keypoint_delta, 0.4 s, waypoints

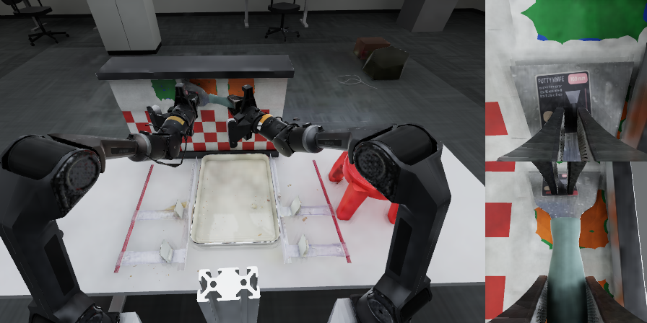R -31 355 606, -58 0 81, -1 -100 -1, 27. L -149 359 641, 19 -2 98, 0 -100 -2, 9. Camera 637, 0 70 72, 100 1 0

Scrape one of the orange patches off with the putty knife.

R490499495495473496495527496 L498498511499508501500499500
